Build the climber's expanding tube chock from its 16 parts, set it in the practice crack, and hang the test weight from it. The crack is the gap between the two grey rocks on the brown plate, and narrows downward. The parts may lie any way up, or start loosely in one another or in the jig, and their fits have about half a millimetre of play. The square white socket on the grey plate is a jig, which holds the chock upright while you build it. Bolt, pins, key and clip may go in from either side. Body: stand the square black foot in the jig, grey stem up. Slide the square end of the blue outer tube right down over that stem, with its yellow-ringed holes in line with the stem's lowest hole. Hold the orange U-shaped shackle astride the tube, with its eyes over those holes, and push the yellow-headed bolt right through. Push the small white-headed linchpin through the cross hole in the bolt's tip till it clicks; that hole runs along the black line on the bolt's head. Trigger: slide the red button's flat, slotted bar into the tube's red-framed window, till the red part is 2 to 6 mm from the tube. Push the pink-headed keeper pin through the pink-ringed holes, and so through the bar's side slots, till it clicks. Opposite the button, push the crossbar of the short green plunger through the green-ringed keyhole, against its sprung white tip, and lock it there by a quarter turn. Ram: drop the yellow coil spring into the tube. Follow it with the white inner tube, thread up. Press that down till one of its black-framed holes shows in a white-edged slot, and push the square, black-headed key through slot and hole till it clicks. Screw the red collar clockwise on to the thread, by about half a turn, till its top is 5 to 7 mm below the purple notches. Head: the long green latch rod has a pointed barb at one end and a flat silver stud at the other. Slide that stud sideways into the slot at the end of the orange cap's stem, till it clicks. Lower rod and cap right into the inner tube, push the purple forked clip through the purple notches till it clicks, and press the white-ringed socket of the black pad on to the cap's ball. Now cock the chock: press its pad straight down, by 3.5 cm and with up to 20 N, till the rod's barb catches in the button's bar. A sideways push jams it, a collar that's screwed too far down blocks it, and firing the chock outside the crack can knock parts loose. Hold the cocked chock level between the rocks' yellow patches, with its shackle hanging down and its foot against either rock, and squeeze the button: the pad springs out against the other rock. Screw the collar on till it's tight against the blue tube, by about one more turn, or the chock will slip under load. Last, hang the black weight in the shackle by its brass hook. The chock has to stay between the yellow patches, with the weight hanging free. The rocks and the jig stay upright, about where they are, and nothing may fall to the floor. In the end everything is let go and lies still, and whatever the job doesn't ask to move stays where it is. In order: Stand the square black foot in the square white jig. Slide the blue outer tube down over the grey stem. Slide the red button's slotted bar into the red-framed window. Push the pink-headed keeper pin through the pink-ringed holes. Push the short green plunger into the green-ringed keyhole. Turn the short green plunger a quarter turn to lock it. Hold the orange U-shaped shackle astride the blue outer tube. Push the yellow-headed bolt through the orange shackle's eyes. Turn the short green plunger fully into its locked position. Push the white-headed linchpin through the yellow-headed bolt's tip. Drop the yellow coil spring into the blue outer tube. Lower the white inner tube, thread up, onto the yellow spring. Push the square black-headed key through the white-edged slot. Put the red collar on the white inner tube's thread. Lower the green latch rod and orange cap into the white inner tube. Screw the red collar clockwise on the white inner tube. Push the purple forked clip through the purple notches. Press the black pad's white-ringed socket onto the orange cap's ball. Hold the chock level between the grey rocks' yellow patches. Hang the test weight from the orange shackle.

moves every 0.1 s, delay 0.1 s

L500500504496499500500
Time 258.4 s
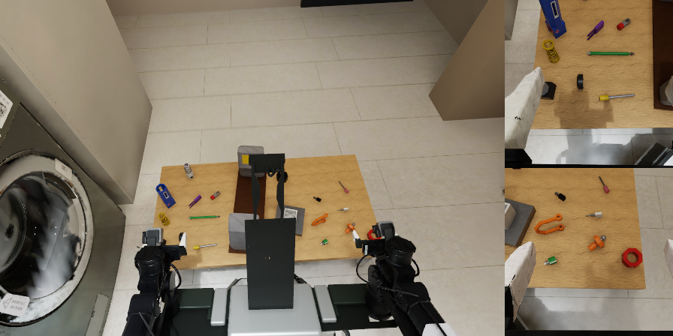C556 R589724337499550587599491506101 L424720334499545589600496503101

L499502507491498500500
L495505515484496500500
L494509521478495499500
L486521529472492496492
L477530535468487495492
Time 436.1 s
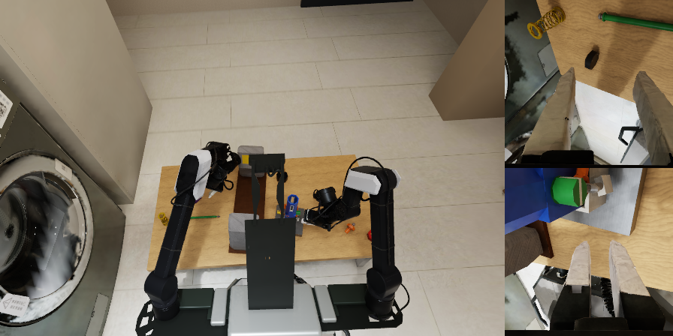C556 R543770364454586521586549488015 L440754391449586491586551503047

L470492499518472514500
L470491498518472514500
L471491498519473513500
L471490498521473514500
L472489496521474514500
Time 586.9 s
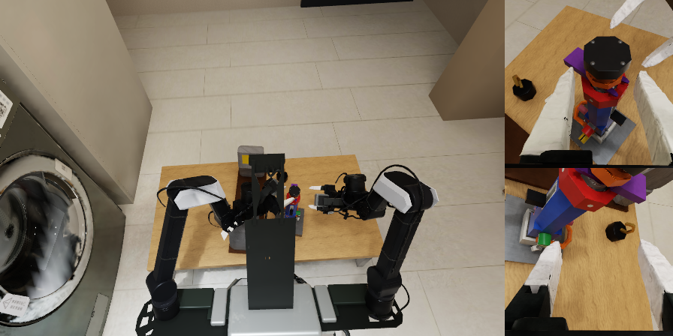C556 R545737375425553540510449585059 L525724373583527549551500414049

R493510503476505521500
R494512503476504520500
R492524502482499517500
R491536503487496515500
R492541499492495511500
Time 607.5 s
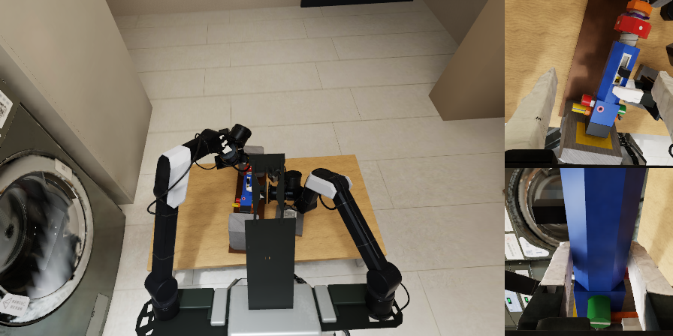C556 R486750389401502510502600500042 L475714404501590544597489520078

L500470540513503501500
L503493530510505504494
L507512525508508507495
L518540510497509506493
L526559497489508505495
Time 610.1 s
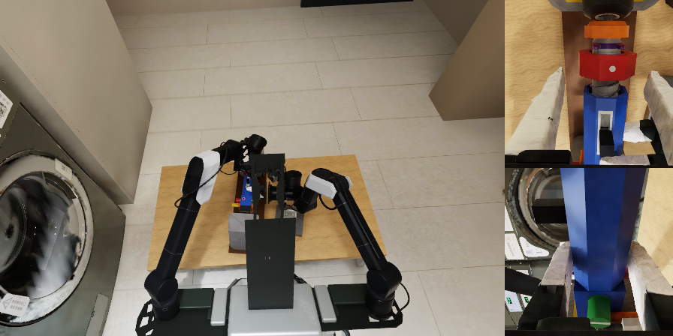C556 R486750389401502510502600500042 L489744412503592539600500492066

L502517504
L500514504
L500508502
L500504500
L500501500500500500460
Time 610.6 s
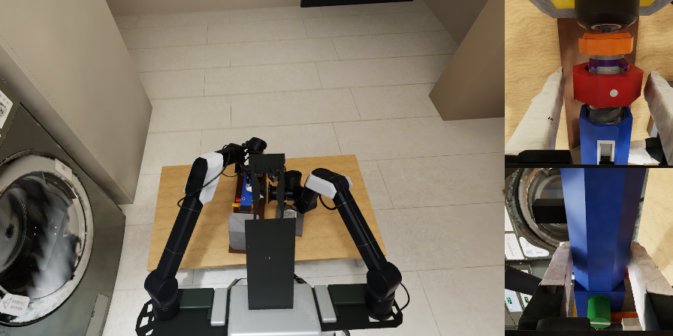C556 R486750389401502510502600500042 L489750414504592539600500490066

L500501500500500500460
L500501500500500500460
L501501500500500500460
L501500500499500500460
L500501499499500496490
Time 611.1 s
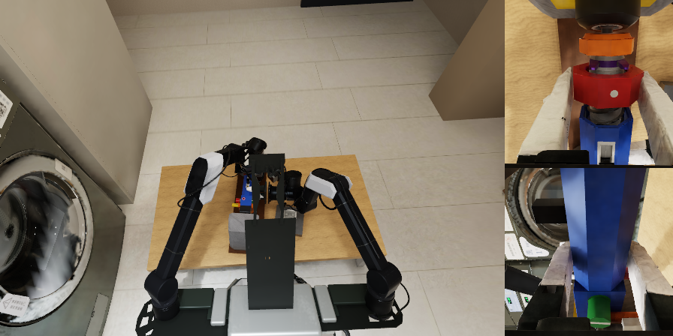C556 R486750389401502510502600500042 L489750414504592539600500491051

L501501499499500491490
L500500498498500484490
L500499499498500479490
L500498499497500473490
L499498499497499471490
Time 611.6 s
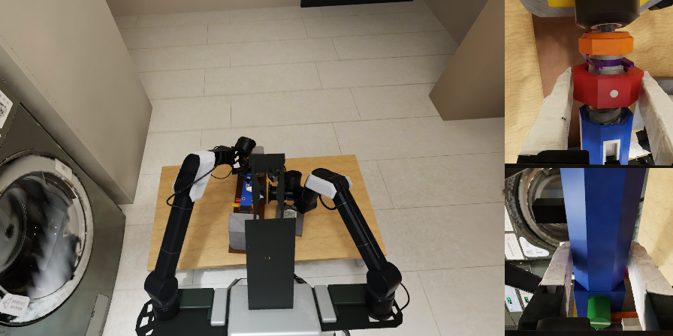C556 R486750389401502510502600500042 L490750414528589536596473491051

L498498499497499469490
L498498499497499469490
L499499499496499469490
L499499498496500470490
L499499499497500472490
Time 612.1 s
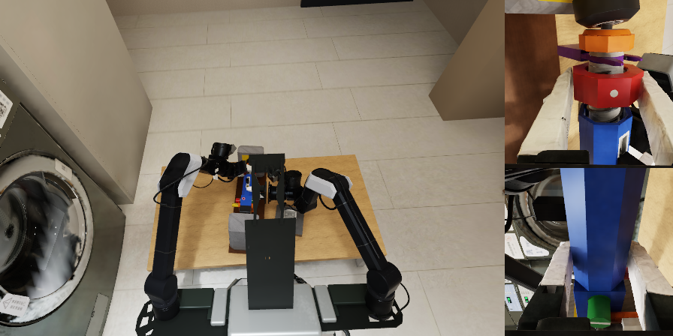C556 R486749389400502510502600500042 L490749413572562532567426494051

L499500499497500473490
R501502500 L499501499498500478490
R501502500 L499501499499500483490
R501502500 L499501499499500488490
R501502500 L500501499499500491490
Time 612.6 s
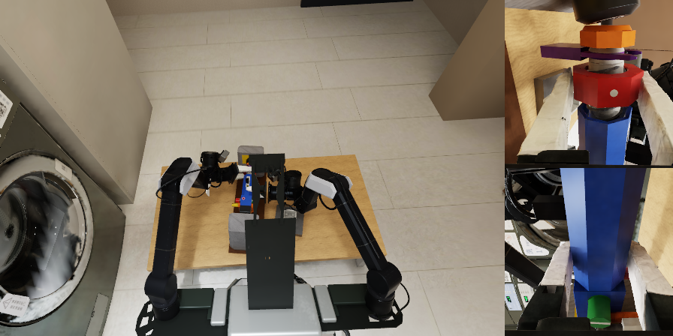C556 R486749389400501510501600501042 L490749413591529530532405496051

R501502500 L500501499499500496531
R501502500 L501501499500501499531
L501500500500501500526
L501500500499500500507
hold
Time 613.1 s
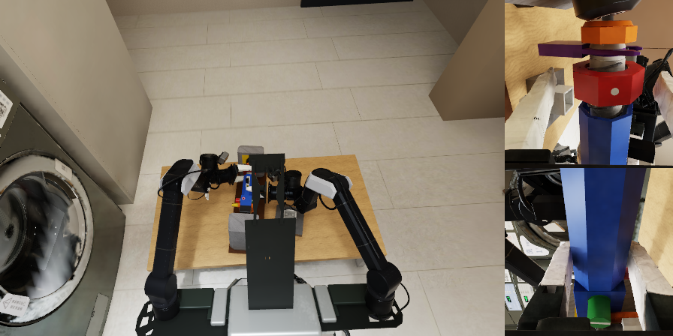C556 R486749389400501510501600501042 L490749412593524529526404496081

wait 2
L500500501501500504500
L500500501501500508500
L501497501502500515500
L502495501503500520500
L504492501504501525500
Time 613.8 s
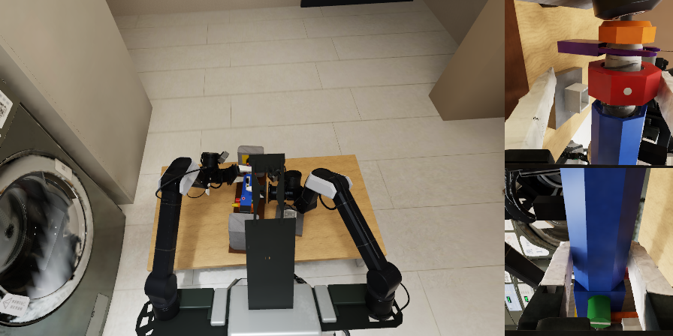C556 R486749389400501510502600501042 L488751412587540530543410497081

L504494501504501529500
L505493500504501530500
L506493499504502531500
L506494499504502531500
L507495500504502530500
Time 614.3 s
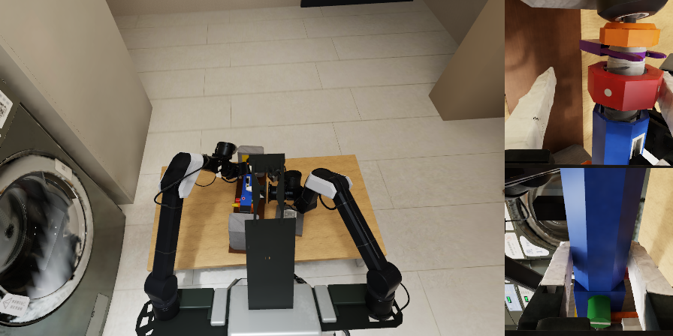C556 R486749389400501510502600501042 L487751413551579534585447494081

L507498499503502527500
L508501498502502525500
L507501498502502520500
L507501499502502515500
L504501499501501511500
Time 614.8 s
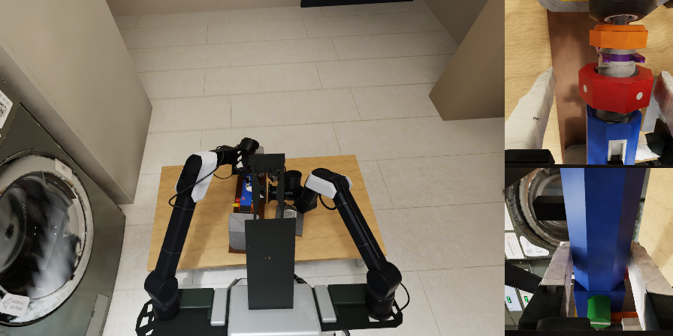C556 R486749389400501510502600501042 L488750413512592537599491492081

L504501500501501508500
L503501500501500504500
L503500500
hold
hold
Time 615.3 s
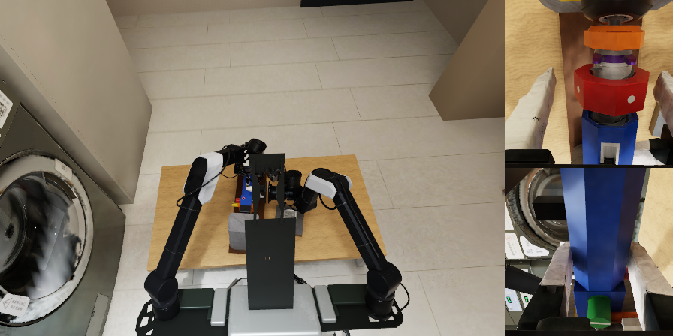C556 R486749389400501510502600501042 L488751413503592538600500491081

hold
hold
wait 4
L501499499500500500484
L501498499500500500484
L500498499500500500460
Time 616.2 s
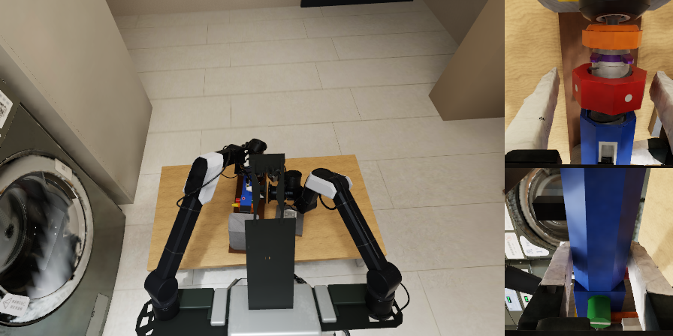C556 R486749389400501510502600501042 L489751413503592538600501491071

L500498500500500500460
L500499500500500500460
L500499500500500500460
L500499500500500500460
L499499500500500496490
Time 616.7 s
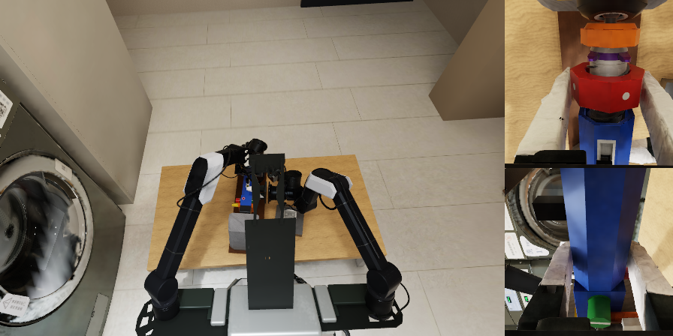C556 R486749389400501510502600501042 L489750412503592538600501491054

L499499500499500491490
L499498499498500483490
L498498500498500478490
L498498499497500473490
L498497499497500470490
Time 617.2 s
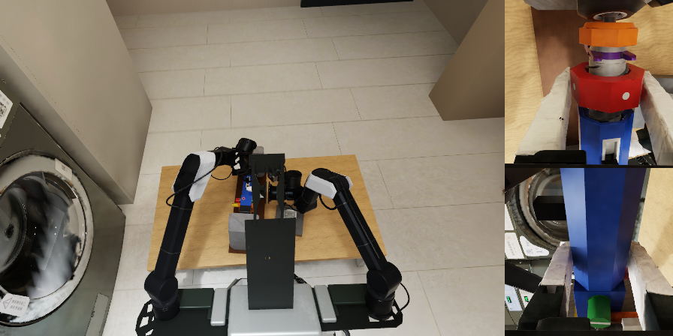C556 R486749389400501510502600501042 L490750412527589536596474491054

L497497499497500469490
L497497499498500469490
L497497499498499469490
L496496499497499469490
L496497500497500471490
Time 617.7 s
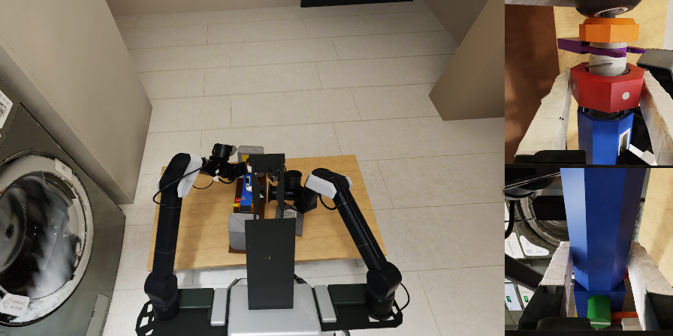C556 R486749389400501510501600501042 L490749412572562532567426493054

L496499499498501473490
L496500499499500478490
L496500499499500483490
L496499499499501488490
L497499499500501491490
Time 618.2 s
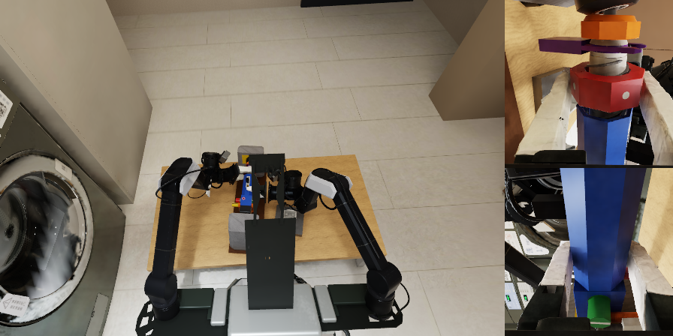C556 R486749389400501509501600502042 L491748411591530530532405496054

L497499499500500495529
L497499499501500499529
L497499499500500500524
L497499500500500500506
L497500500
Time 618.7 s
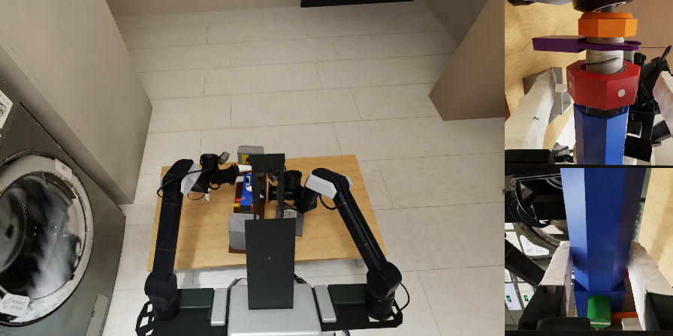C556 R486749389400501509501600501042 L490748411593524529526404496081

L498501500
hold
L500500500501500504500
L500501500501500509500
L501498501501500515500
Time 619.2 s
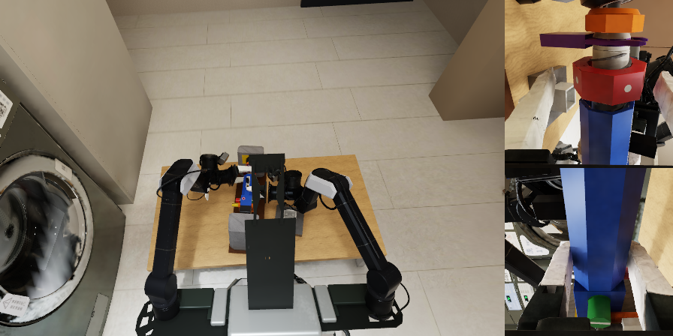C556 R486749389400501509501600501042 L489749411591528529531405496082

L502495502503500520500
L505493501504501525500
L506494500504501529500
L507493500504501530500
L507493500504502530500
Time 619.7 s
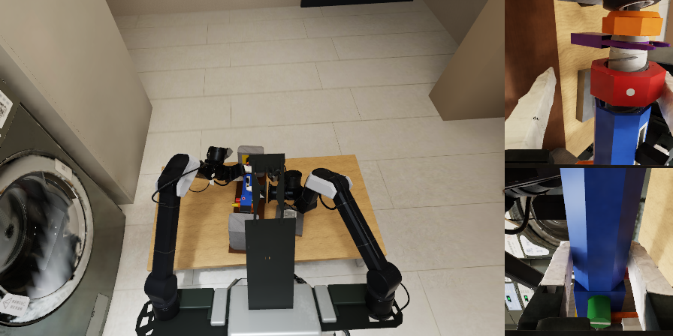C556 R486749389400501509501600501042 L487751411568565533570429495082

L507494500504502530500
L508495500504502530500
L509498499503502527500
L509500498502502524500
L508501499502501520500
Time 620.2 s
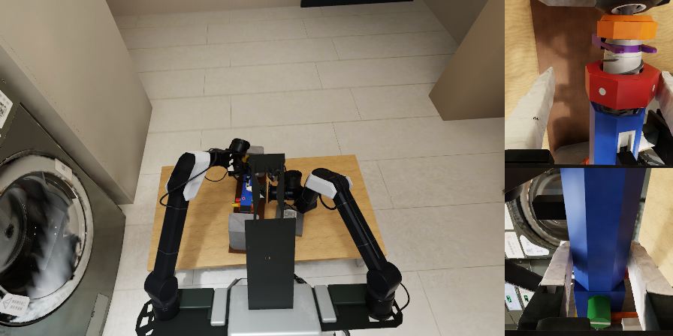C556 R486749389400501509501600501042 L487750412524590537597477493082

L509500499502501516500
L507500499502501511500
L506499500501501507500
L504499500500501503500
L505499500
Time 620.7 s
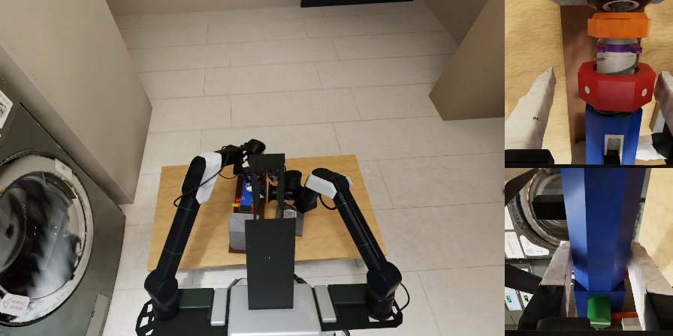C556 R486749389400501509501600501042 L488750411503592538600500491082

L503500499
L503500499
L503500499
L503500499
hold
hold
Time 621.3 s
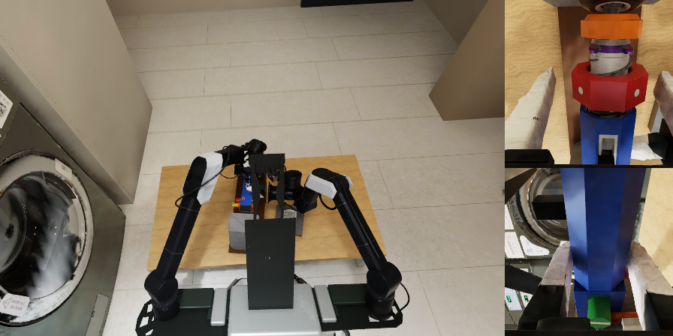C556 R486749389400501510501600501042 L489750411503592538600500491082

hold
hold
L500500501501500500484
L501499501501501500484
L501499500500501500460
L500500500500500500460
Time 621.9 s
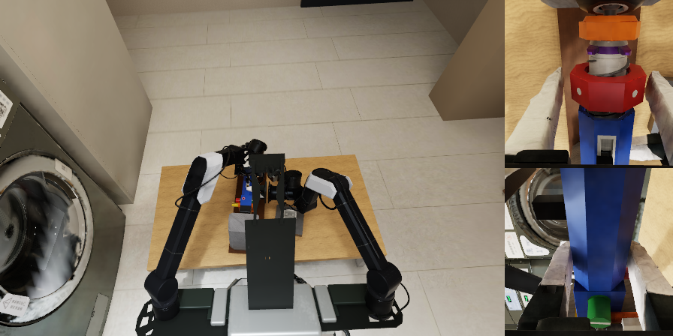C556 R486749389400501510501600501042 L489750412503592538600500491060

L500500501500500500460
L500500500500500500460
L500500501500500500460
L500500500500500500460
L500499500500500496490
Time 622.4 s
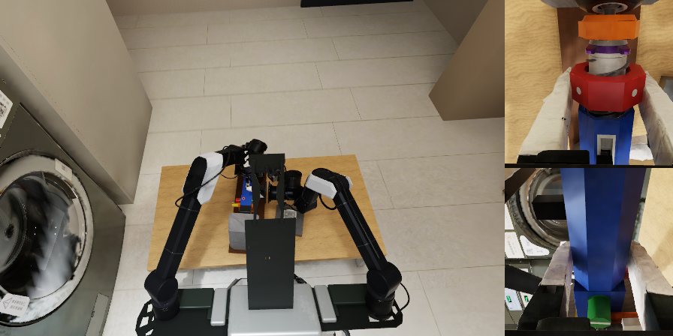C556 R486749389400501510501600501042 L489750411503592538600500490051

L499499500499500491490
L500500499498500483490
L499499499498500478490
L499499499497500473490
L498498498496500470490
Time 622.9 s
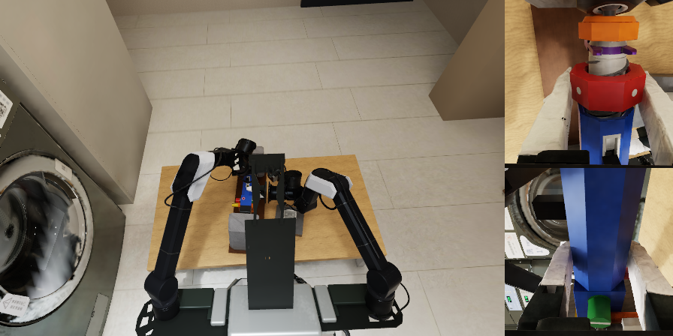C556 R486749389400501510501600501042 L490750412528589536596474490051

L498498498496500469490
L498498499497500469490
L497497499497499469490
L496497499497499470490
L496497499497500472490
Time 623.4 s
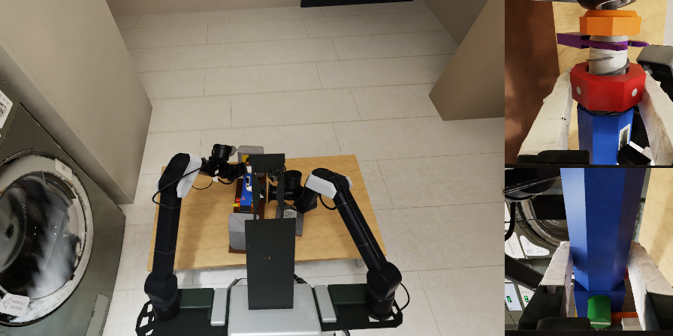C556 R486749389400501510501600501042 L490749411572562531567426493051

L496498500498500473490
L496498500498500477490
L497498499499500482490
L497498499499500488490
L497498499500501491490
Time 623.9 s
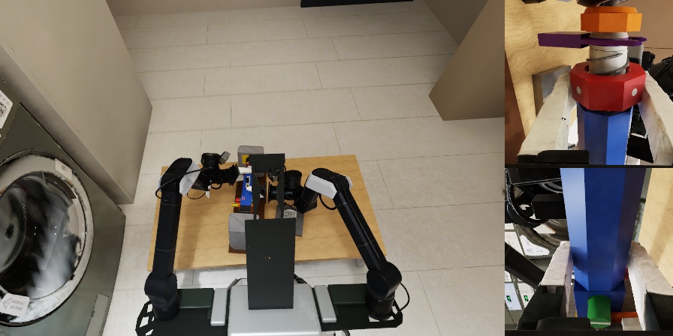C556 R486749389400501510501600501042 L490748410591529530532405496051

L498498500500501495532
L497498500500500498532
L498499500500499500526
L498500500500500500507
L498500500
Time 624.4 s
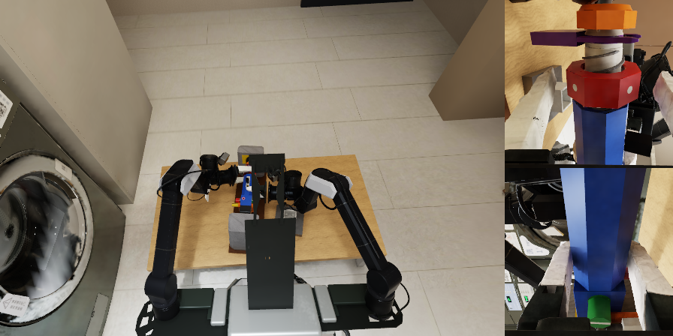C556 R486749389400501510501600501042 L490748410593523529526403495081

L498500501
L498501501
L499500501500499505500
L499501500501500509500
L501496501503500515500
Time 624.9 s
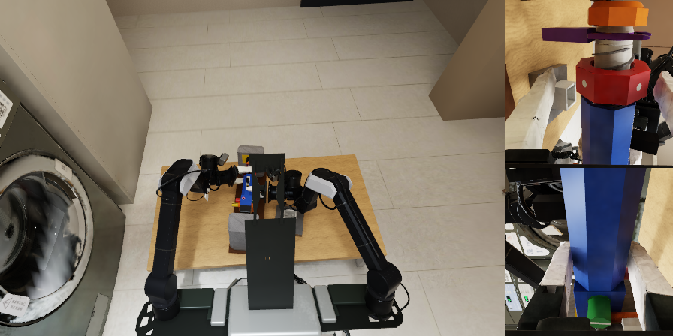C556 R486749389400501510501600501042 L489749410591528529531405496082

L502495502503500520500
L506493500503501525500
L506493500504501529500
L507493499504502530500
L507493499504502530500
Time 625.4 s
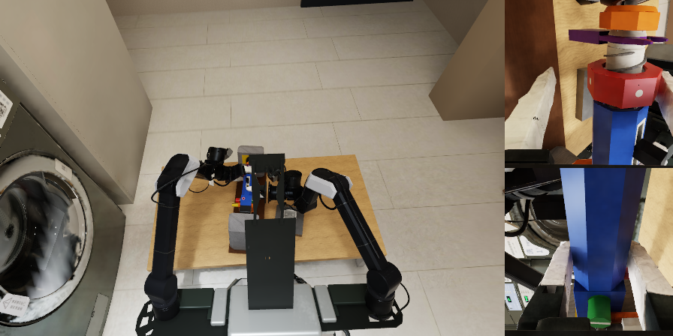C556 R486749389400501510501600501042 L487751410569565532570429494082

L507495500505502530500
L508495499505502530500
L509498498503502527500
L510500498502502524500
L508500499502502520500
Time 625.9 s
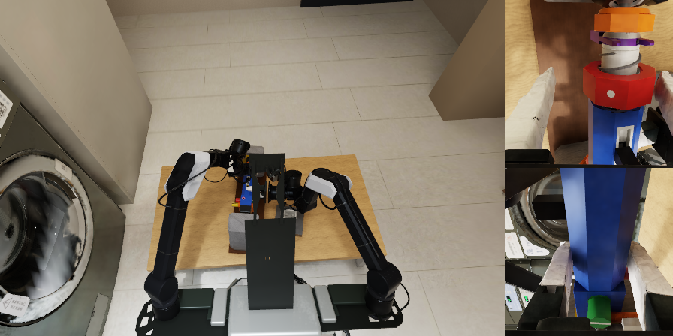C556 R486749389400501510501600501042 L487749411524590537597477492082

L508500499502502516500
L506500499501501511500
L506500499501501507500
L504499500501500503500
L504499499
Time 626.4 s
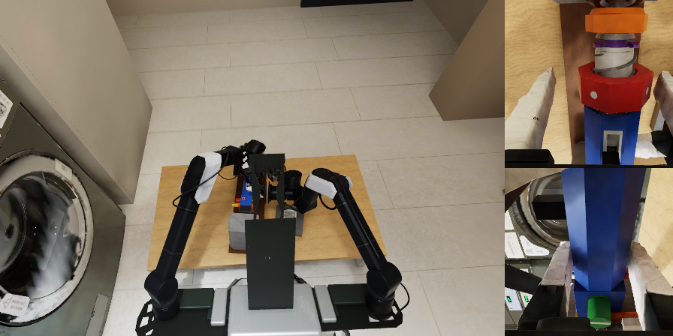C556 R486749389400501510501600501042 L488750411503592539600500491082

L503499499
L503499499
L503500499
hold
hold
hold
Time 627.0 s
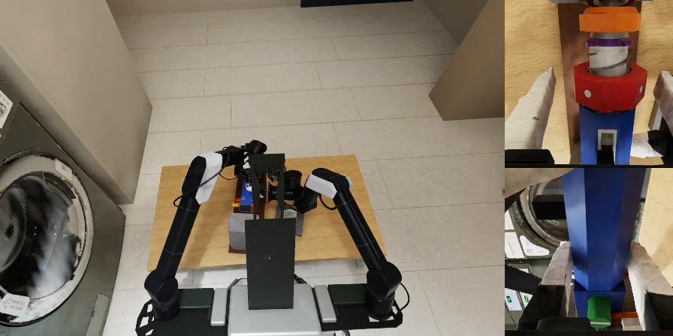C556 R486749389400501510501600501042 L489750411503592539600501491082

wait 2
L500500500500500500484
L500501500499501500484
L500501500499500500460
L499501500500500500460
L499500500500500500460
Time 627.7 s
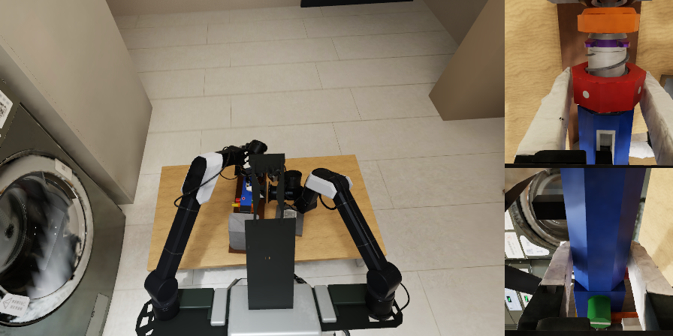C556 R486749389400501510501600501042 L489750411503592539600501491053

L499500500500500500460
L500500500500500500460
L500500500500500500460
L499500500499500495490
L499499500499500491490
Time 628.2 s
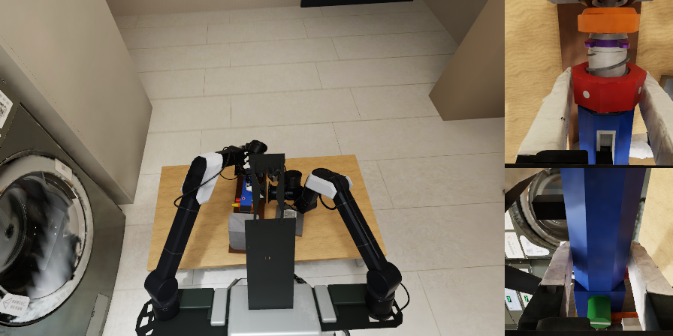C556 R486749389400501510501600501042 L489750411504592539600500491052

L501500498498501484490
L499499499498501479490
L499499498497500473490
L499498498497499470490
L498498498496500469490
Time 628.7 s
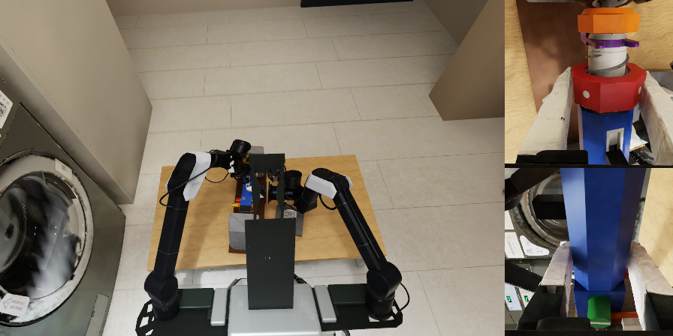C556 R486749389400501510501600501042 L490750411537586535593464490052

L498498498496500469490
L497498499497499469490
L497497499498500470490
L497498499498500472490
L496498499497500473490
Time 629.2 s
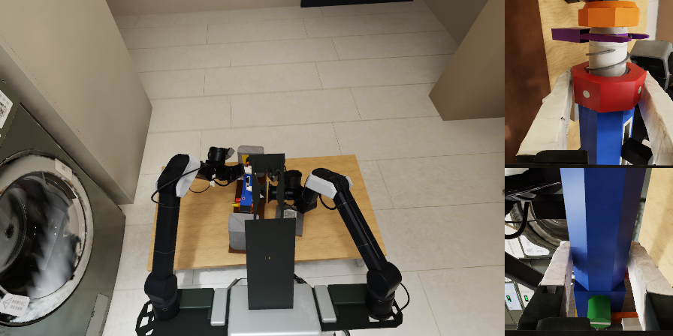C556 R486749389400501509501600501042 L490749410578554531558419493052

L497498499498500478490
L498498499499500482490
L498499499499500487490
L498499499500501491490
L498499499500501496531
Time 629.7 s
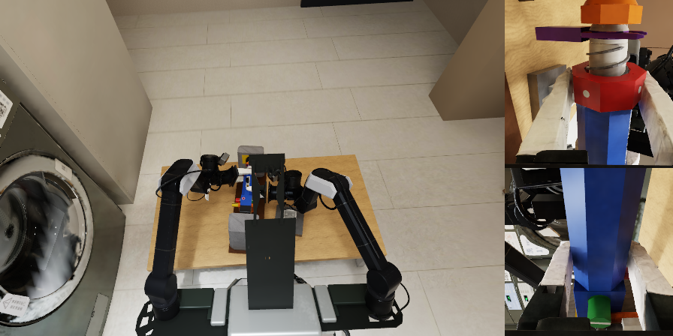C556 R486749389400501509501600501042 L490748409592526529529404496052

L498499499500500499531
L498499500500500500525
L499499500500500500506
hold
hold
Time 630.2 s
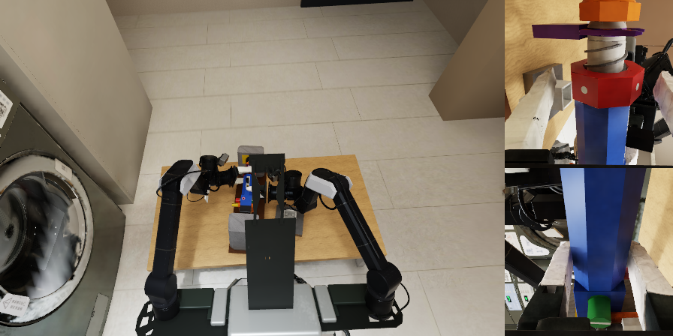C556 R486749389400501510501600501042 L490748409593524529526404496081

hold
L499500500501500504500
L500501500501500508500
L501499500502500515500
L502497501503500520500
L505493500503501525500
L506493500504501529500
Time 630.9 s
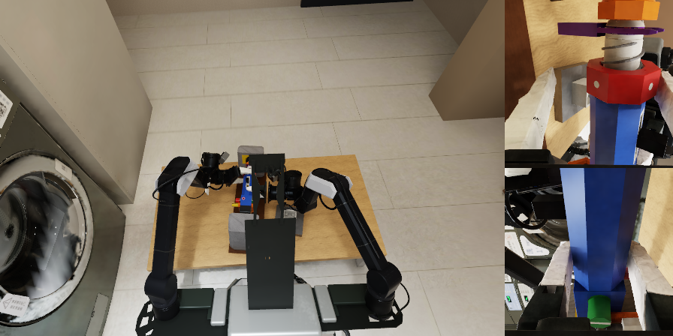C556 R486749389400501510501600501042 L488751409582548531552414495081

L507493500504501530500
L508494499504502530500
L508495499504502530500
L508495499504502530500
L509498498503502527500
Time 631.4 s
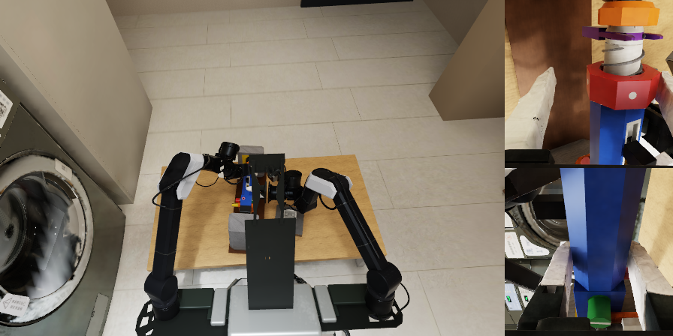C556 R486749389400501510501600501042 L487750410542583536590458493081

L510500497502502524500
L508501498502502520500
L508501499502502516500
L507500499501501511500
L507500498501501507500
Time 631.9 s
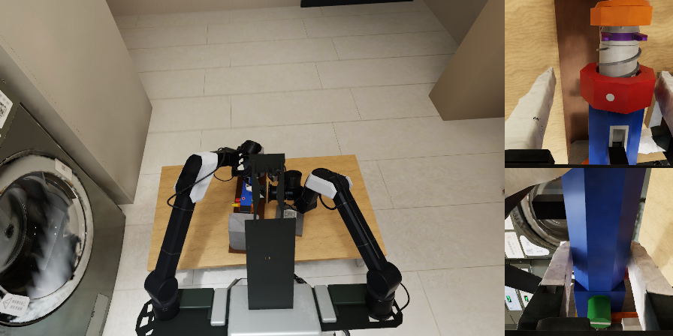C556 R486749389400501510501600501042 L487750410507592538600496491081

L505500499501501503500
L504500499
L503500499
L503500499
L503500498
L502500499
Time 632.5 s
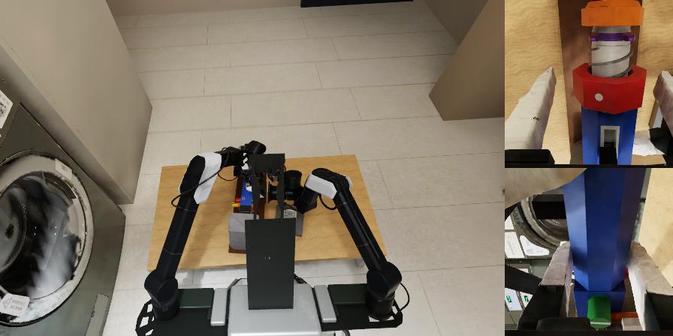C556 R486749389400501510501600501042 L488749410504592539600500491081

hold
hold
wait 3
L500500500500500501484
L500501500499500501484
L501501500499500500460
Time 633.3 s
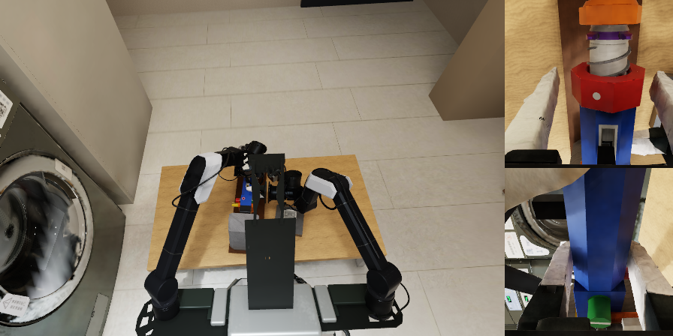C556 R486749389400501510501600501042 L489750410503592539600501490071

L500501500500500500460
L499500500500500500460
L499500500500500500460
L499501499500500500460
hold
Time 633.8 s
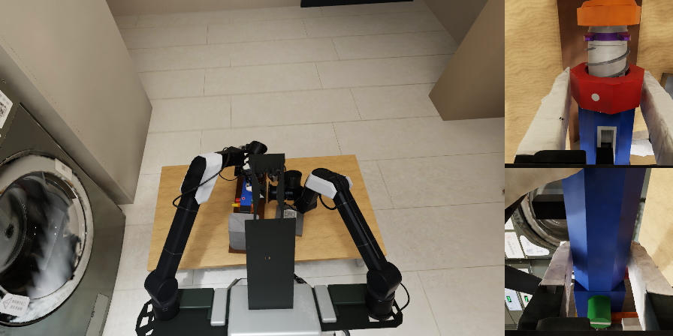C556 R486749389400501510501600501042 L489750410503592539600501490054

hold
hold
hold
L500500500499500496490
L500499500499500492490
L500499499498500484490
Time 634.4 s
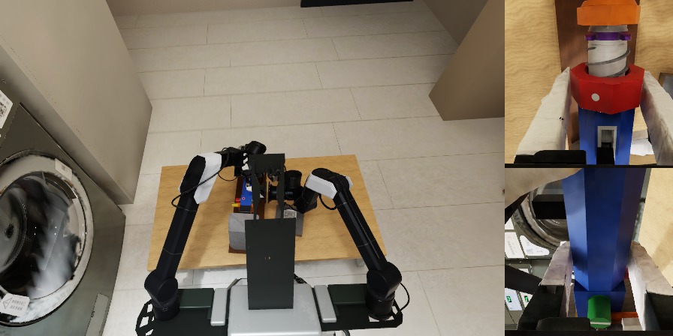C556 R486749389400501510501600501042 L489750410506592538600497491054

L499499499498500480490
L499499499498500478490
L498499499498500477490
L498498500497500477490
L498498500497500477490
